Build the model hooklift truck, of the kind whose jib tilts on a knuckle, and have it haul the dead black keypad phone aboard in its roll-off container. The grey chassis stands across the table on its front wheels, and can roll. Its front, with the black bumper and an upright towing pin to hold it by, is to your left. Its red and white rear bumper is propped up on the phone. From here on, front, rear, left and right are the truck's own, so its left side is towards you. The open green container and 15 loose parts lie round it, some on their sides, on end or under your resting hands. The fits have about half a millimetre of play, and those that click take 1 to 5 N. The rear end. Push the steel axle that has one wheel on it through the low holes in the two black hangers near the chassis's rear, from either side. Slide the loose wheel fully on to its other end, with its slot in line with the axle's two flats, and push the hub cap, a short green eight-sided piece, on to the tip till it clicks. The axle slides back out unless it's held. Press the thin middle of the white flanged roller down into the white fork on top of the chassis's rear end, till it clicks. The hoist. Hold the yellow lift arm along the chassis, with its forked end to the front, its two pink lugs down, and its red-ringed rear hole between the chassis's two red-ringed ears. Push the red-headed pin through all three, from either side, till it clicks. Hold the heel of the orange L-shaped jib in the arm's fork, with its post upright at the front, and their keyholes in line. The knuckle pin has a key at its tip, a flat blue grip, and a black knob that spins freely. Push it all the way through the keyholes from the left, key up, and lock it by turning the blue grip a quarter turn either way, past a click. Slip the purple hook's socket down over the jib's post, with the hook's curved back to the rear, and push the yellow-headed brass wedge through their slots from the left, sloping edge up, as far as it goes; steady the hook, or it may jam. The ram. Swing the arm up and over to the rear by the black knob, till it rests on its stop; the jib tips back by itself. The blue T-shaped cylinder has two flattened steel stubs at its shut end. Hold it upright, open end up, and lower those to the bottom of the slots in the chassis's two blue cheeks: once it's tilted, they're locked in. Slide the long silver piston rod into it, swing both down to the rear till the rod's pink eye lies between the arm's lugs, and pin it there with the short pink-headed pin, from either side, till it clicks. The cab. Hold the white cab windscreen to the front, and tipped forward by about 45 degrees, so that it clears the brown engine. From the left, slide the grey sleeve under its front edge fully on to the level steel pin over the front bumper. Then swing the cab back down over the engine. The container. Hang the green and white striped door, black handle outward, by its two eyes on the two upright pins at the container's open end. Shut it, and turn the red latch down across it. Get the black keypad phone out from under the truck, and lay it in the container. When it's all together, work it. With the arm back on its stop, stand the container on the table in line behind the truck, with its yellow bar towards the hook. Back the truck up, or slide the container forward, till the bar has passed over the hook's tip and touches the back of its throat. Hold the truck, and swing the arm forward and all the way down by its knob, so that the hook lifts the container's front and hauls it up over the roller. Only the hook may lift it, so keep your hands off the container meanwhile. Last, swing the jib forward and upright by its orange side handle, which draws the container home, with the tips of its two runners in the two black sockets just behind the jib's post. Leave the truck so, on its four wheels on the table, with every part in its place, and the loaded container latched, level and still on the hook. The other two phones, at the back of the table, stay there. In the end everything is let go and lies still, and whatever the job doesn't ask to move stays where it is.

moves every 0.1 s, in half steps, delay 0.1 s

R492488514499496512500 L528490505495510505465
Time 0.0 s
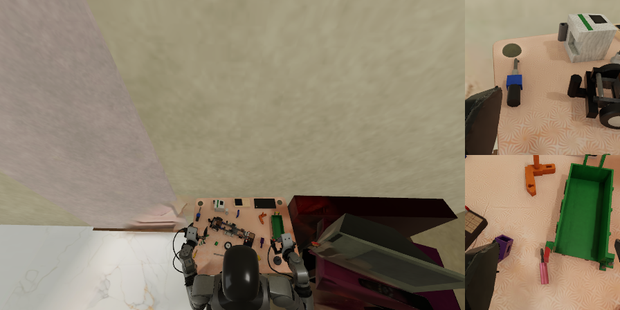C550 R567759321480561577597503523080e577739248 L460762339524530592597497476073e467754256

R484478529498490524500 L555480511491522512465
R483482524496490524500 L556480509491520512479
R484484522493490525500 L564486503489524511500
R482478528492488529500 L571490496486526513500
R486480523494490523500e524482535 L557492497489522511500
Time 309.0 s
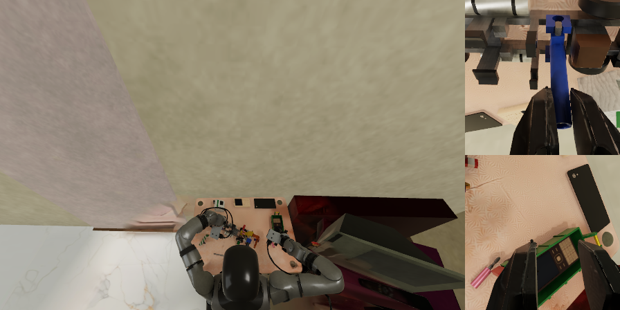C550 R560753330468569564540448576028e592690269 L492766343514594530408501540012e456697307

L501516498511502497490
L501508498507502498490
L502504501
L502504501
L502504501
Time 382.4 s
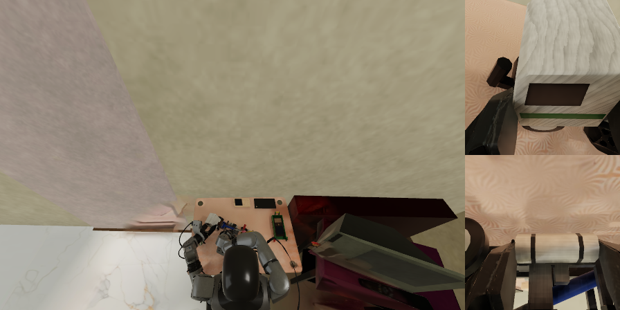C550 R501782332520588544409501540054e527713306 L477767342556533576578447465056e469754269

hold
hold
L501498504
L504498507
L505498512
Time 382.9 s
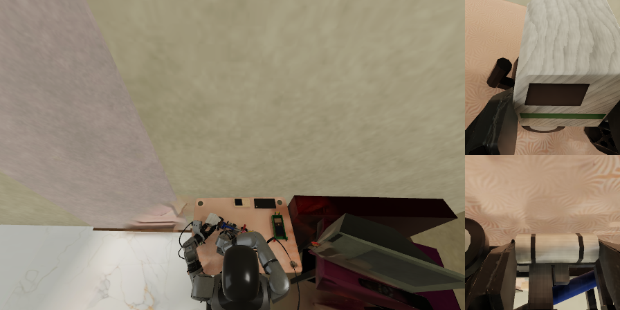C550 R501782332520588544409501540054e527714306 L477767343556533576578448465056e469754269

L505498514
L505498514
L505498514
L505498514
L506498516
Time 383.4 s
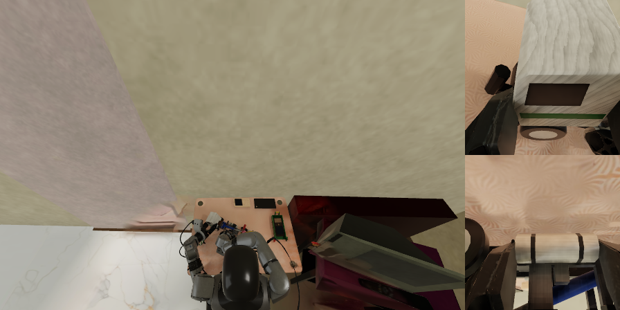C550 R501782332520587544409501541054e527714306 L478767344556533576578447465056e470754271

L506496516
L506496516
L503496511
L502496509
L502496507
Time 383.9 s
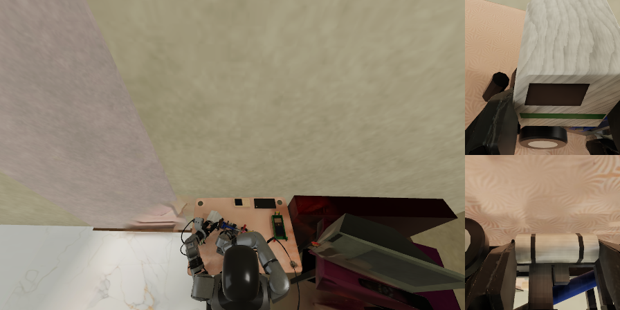C550 R501782332520587544409501541054e527714306 L479767346556533576578447465056e470754272

L500496506
L500496506
L500496506
L501496504
L501498504
L499498504
L499498502
L499498502
L499496504
L499498504
R500500500500500500514
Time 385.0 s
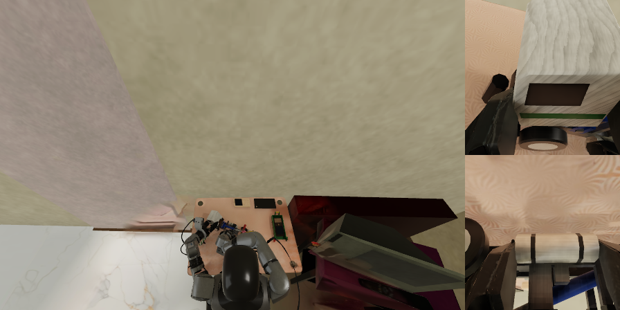C550 R501782332520588544409501541055e527714306 L479767347556533576578447465056e470754272

R500500500500500500513 L499498502
R500500500500500500510 L499496502
R503498503 L502496499
R503498503
R503500503
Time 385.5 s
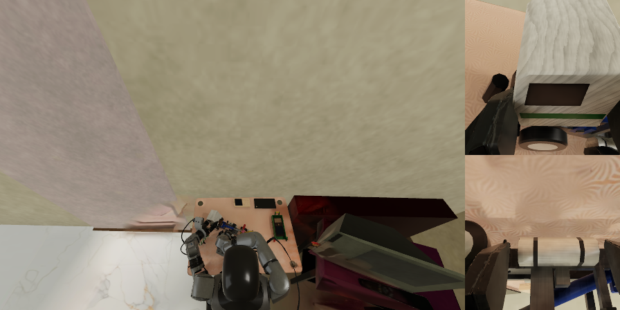C550 R500782332519588544408501540065e527714306 L478767347555533577578448466056e470754273

hold
hold
R497486489510500494500
R492472477519500491500
R486462461516500494480
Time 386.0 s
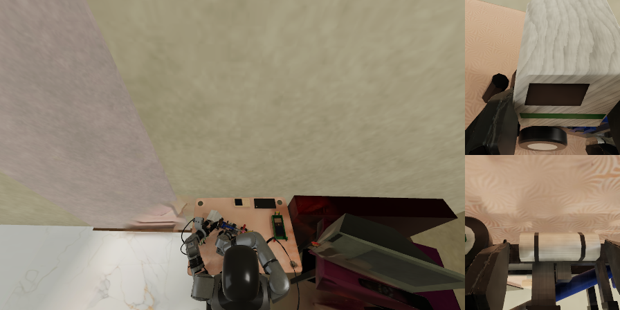C550 R499779329522584550408501540061e526712305 L478767347555533576578448466056e470754273

R484464446504500501480
R485472448488500513488
R481482449474500520500
R480490453466500526500
R475490454463500529500
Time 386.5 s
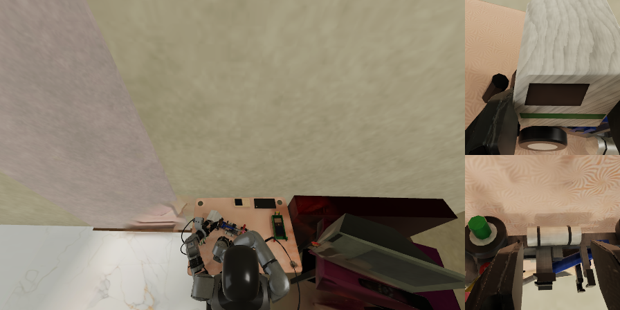C550 R496773321513591540409495541046e527709306 L478767347555533576578448466056e470754273

R475494454461500531500
R473494455463500531500
R470494457464502534500
R470492459466502534500
R471492463467504537500 L504502499505500512490
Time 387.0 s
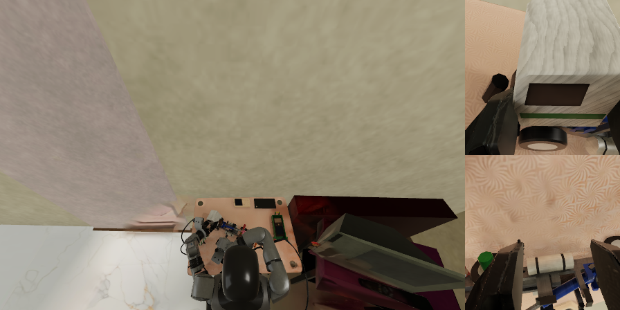C550 R493772315494598518413486547046e536711309 L478767347555533576578448466056e470754272

R470490465469506537500 L507504498509500521490
R469490469469508537500 L509506498513500530490
R469490471471510538500 L506506500514498533490
R470490473473512538500 L506506500514498533490
R469488475475514539500 L504508499514498533490
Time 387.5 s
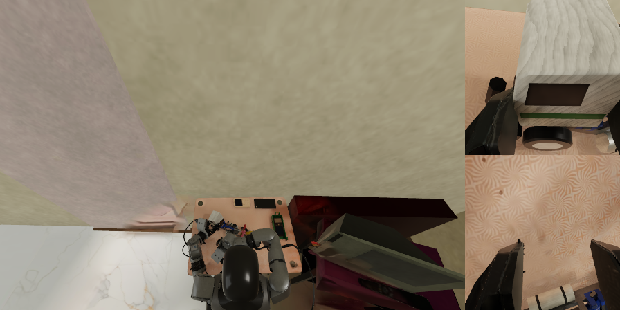C550 R489772311470595500423475559046e546718309 L481768346550536579586466461056e471755268

R469486477476516537500 L504508499514498533490
R470486480476518537500 L504508499513496535490
R471488484477520537500 L504508499513496535490
R471488486479522538500 L504510499513496535490
R470486488480524536500 L500508500510498523516
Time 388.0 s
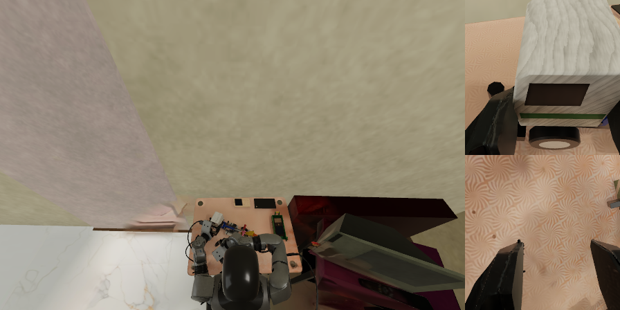C550 R485772309447584493442470576046e554726304 L483769345542538583590491458056e473755264

R472486488480524536500 L498506501505498512516
R472486490482526535500 L495506503501496504513
R471488492482528535500 L488518499493492504500
R472488495483530533500 L486504492493492504500
R474488495483530533500 L483492485493494504500
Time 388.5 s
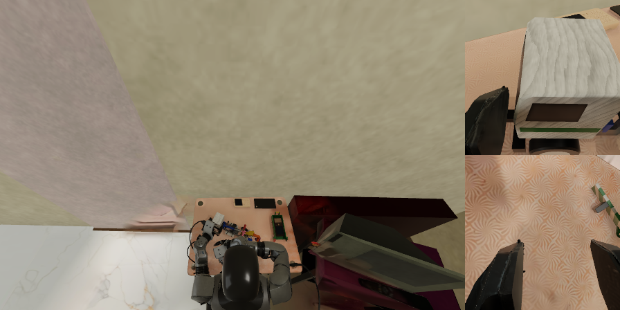C550 R482774309427569499472471591046e558736296 L484766345541535584590496457071e472755263

R473490499483530531500 L481472478495496503500
R473488499483532531500 L478464473495496503500
R473490501486534529500 L475452468495494505500
R475490500486534527500 L470444465494494507500
R480488499490520520500 L474466474495494505500
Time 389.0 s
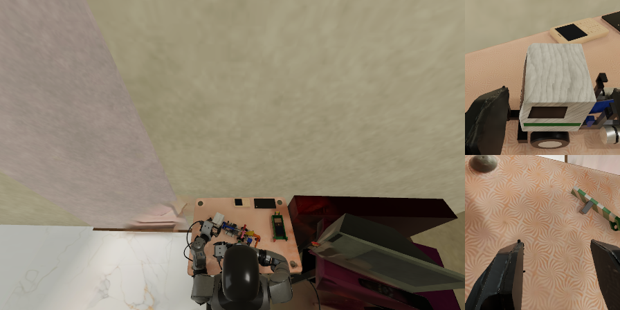C550 R479775310419557513499477597046e558743288 L482755340543536583589498455071e469755263

R480490499488522520500 L463482484495496517500
R477492500488528522500 L453492489497498528500
R475496500486536523500 L444490491498502539500
R478496506486536521500 L444490491500502539500
R477496508486536521500 L440488492500504539500
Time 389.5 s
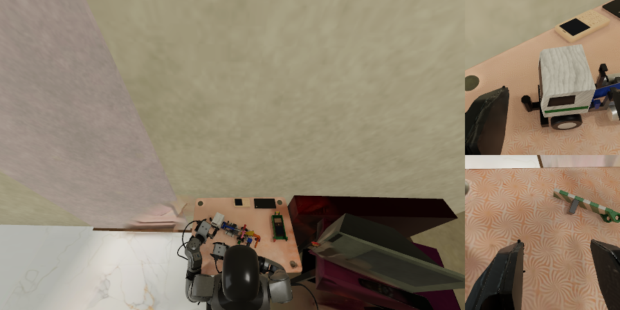C550 R476778313419549531528487595046e555748279 L475749337540544580583519448071e459751264

R477496508486536521500 L440486492502502540500
R481492501490522516500 L451492497501498527500
R486488496495508511500e490504489 L465498501501492513500e488492497
R486486490498500508500e499500502 L472502503499490504500e499500498
R481490495495510511500 L460498502500492515500
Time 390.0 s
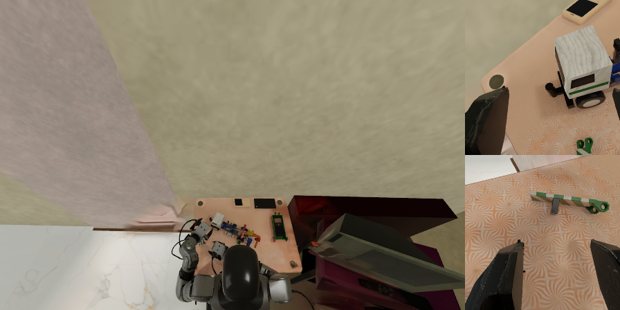C550 R476779315422547541542492590046e551750275 L472747335538549578576531443071e451748264

R481492493493508511500e490502497 L460498502500492515500e485490496
R481496495491514512500 L454494500501494519500
R483492493495508511500e492500498 L462498502499492512500e486490496
R484490490495504509500e497500503 L466500503500490508500e492494498
R482490489495504511500 L464500503499490510500
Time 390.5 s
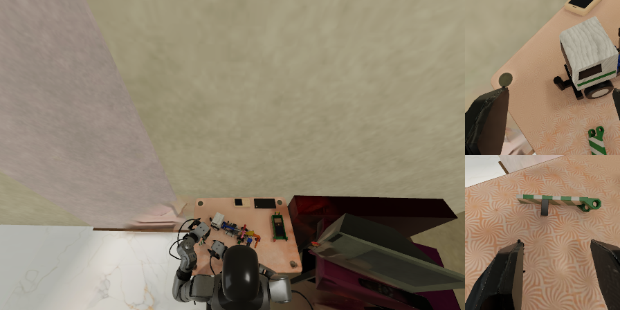C550 R475780317425546547550494586046e550750275 L470746335537551577572537441071e448746264

R482490489493504511500 L462500504499490510500
R483490487495502509500 L458498503500492515500
R483484485497500510500 L458498503500492515500
R483484485497498510500 L456496503500494516500
R482484483497498510500 L456494503500494516500
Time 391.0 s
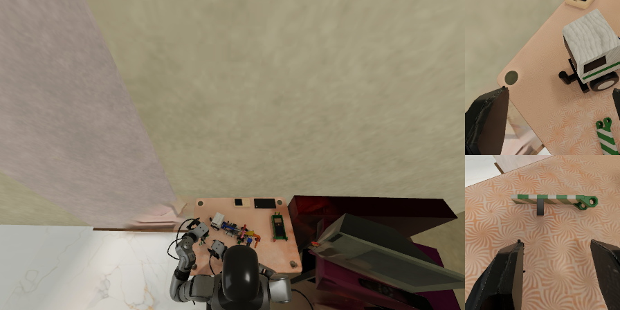C550 R475781318426546549553496585046e549750275 L467744334536554576566543438071e446744264

R482484483497496510500 L454494500502494515500
R487486486498496508500 L458496501501492513500
R490490491 L464498503500490508500
R495494497 L469498506501488504500
L471500507501488502500
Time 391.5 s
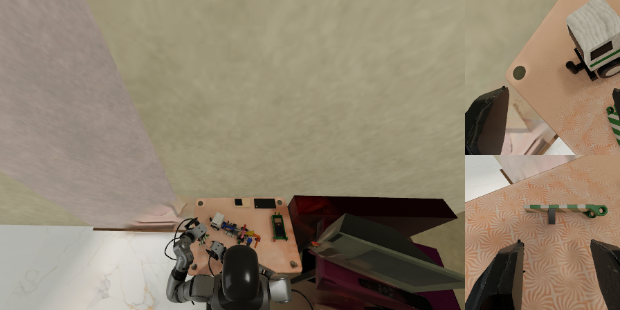C550 R473779316424544547552498586046e549750275 L465744333534556575561548437071e444742263

L471500507501488502500
L471500507502488501500
L471500507500486500500
L476500504499490502500
L483502502499492502500
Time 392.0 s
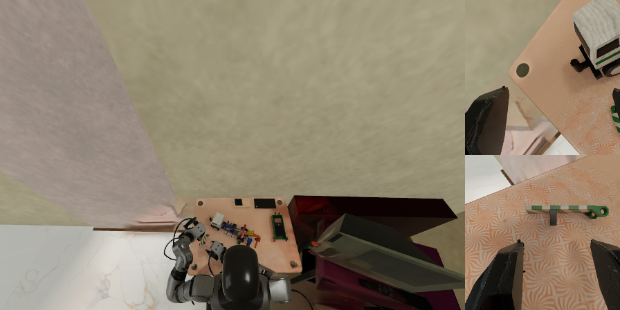C550 R473779316423544547552498586046e549750275 L463744334531556576563548439071e444742263

L489500501
L496500501
hold
hold
hold
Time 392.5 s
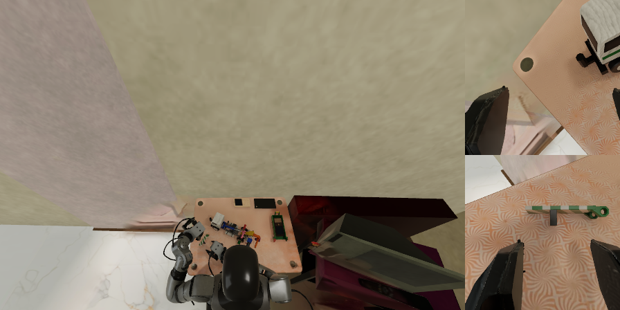C550 R473779316423544547552499586046e549749276 L461744334529556577564548440071e444742263

hold
Re510492525
Re517480552
R501502496e519470569
R503512495e512464570
R506510500e506464564
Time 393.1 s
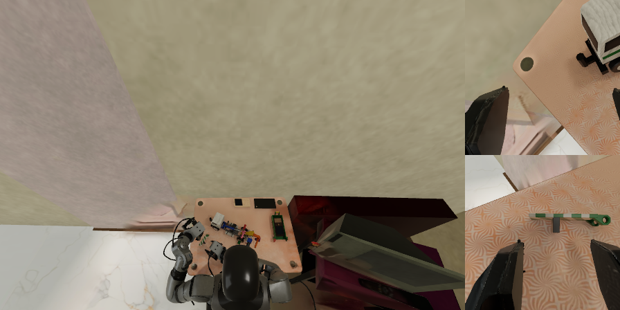C550 R471778315421542545549499587046e551746284 L461744334529556577564548441071e444742263

R511508507499506496500
R515508512499506496500
R514504516501506496500
R507500514
R504500509
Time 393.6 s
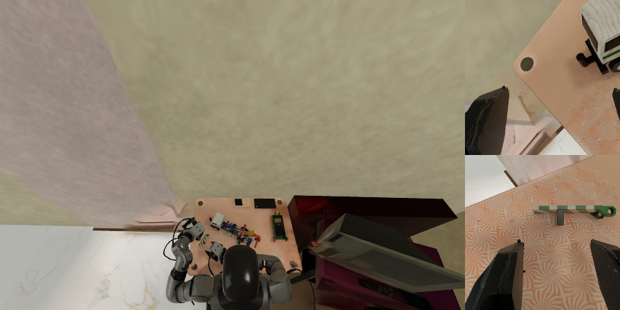C550 R472779315423543546551500586046e552744288 L461744334529556577564548440071e444742263

R504500507
hold
hold
hold
hold
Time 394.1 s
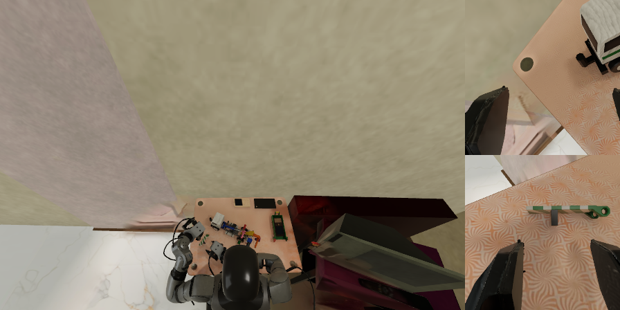C550 R473779316423544547552499585046e550743290 L461744334529556577564548440071e444742263

R487508509500500500476
R475514516500500500476
R471520521501500498486
R479516523
R487512519
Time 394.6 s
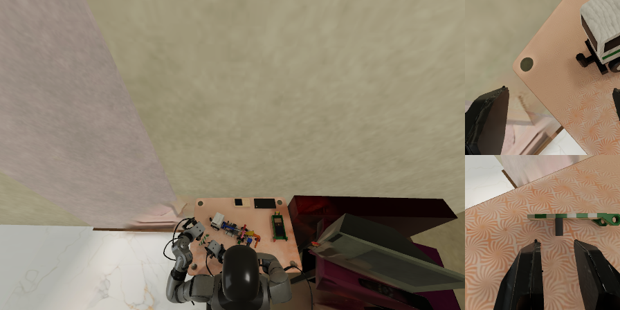C550 R468782319424545547552500585022e546743290 L461744334529556577564548440071e444742263

R488508513
R487506511
R487506511
R487506511
R487506511
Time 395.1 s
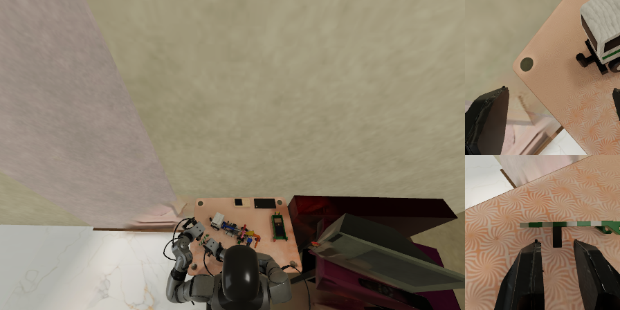C550 R466784321424545547552500585022e542743289 L461744334529556577564548440071e444742263

R487504509
R494502507
R497500503
hold
hold
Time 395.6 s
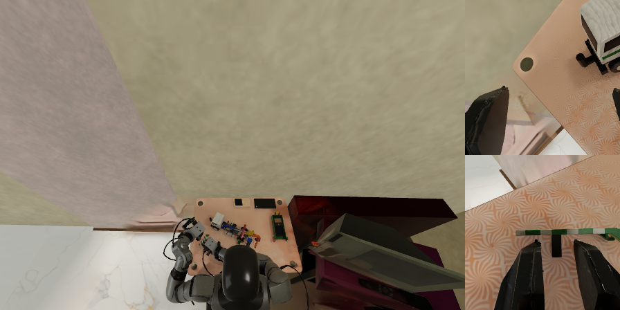C550 R465784322424545547553500585022e540743289 L461744334529556577564548440071e444742263

R498498499
R498498499
hold
R498498499500500500479
R498498499500500500479
